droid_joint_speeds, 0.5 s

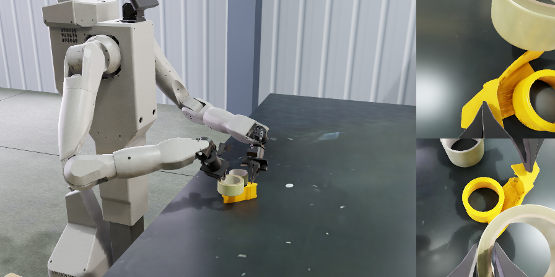R joints -12 -37 31 107 4 -42 59, 491 -87 119, 15 61 -78, 96 -27 -3, 16. L joints 26 26 -38 -80 -4 19 66, 588 17 72, 2 -71 -70, -100 -3 0, 0. Camera 982 -1669 885, -31 89 -34, 94 33 0

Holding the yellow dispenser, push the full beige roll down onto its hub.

[-0.02, 0.15, 0.13, 0.05, 0.09, -0.15, -0.09, 1.00, 0.00, 0.00, 0.00, 0.00, 0.00, 0.00, 0.00, 1.00]
